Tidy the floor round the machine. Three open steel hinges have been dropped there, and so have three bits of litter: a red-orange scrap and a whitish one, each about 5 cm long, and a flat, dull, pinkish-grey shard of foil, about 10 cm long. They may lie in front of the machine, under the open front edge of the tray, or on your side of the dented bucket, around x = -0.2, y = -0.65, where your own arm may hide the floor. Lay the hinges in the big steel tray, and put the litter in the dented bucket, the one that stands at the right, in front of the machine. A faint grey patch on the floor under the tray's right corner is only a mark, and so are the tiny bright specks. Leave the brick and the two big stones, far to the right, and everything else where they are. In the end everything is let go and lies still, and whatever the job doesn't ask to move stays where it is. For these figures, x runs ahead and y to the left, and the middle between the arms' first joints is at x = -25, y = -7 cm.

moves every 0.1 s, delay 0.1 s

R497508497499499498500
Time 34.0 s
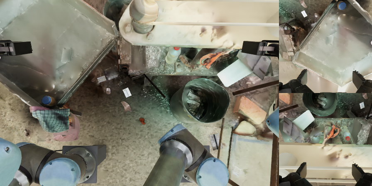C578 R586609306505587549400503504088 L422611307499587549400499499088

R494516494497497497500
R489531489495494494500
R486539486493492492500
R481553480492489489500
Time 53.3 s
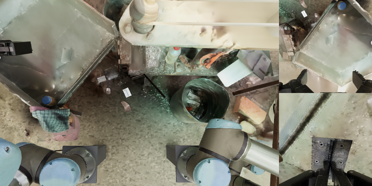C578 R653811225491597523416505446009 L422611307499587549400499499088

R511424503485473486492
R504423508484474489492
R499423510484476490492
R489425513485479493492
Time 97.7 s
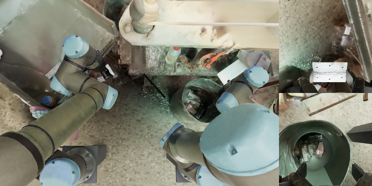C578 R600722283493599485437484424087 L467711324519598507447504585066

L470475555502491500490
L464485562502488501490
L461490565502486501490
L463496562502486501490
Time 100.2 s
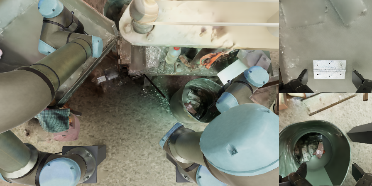C578 R600722283493599485437484424087 L440714367514598516424500565086

hold
hold
L500491500
L501482500
L504473496501502500500
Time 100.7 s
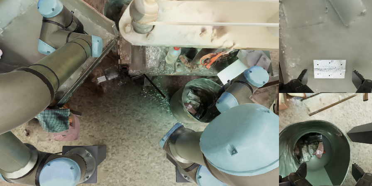C578 R600722283493599485437484424087 L440712367514598516424500565086

L508471492502503501500
L515477481504507502500
L520485474504510502500
L528497462506514503500
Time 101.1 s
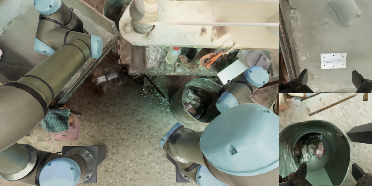C578 R600722283493599485437484424087 L444703363513597518427497569086

L533502455507516503500
L539508446510518504500
L542510443510519503500
L542516445509516502500
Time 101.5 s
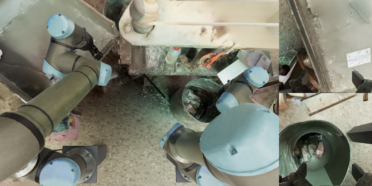C578 R600722283493599485437484424087 L456704346514596525443487581086

L539520449508513501500
L531528459506505501500
L525533464504501501500
L516545473501492501500
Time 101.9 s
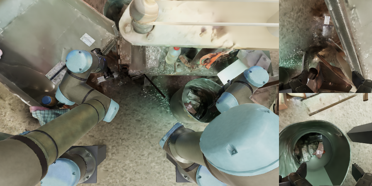C578 R600722283493599485437484424087 L471713327515593533455477586086

L511553475500488501500
L503564483499481502500
L497569487499477502500
L489573496499473502500
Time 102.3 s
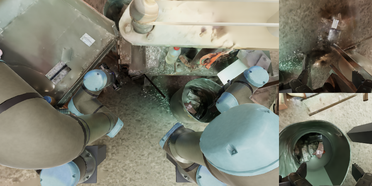C578 R600722283493599485437484424087 L474731321509593535441477577086

L484573500500472501500
L479572508502471500500
L476570512502470500500
L472568518503470499500
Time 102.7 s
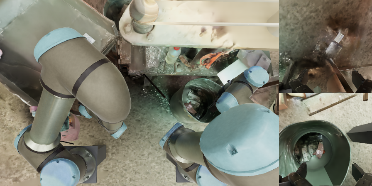C578 R600722283493599485437484424087 L468758322495593536418475551086

L470566520504471499500
L469565523506472499500
L469564524507472499500
L467564525507472497500
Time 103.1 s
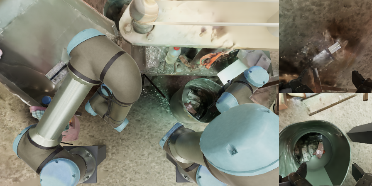C578 R600722283493599485437484424087 L457782329482591538405475516086

L466564523506472495500
L466560520500474489500
L468556518494475484500
L474545515492482482500
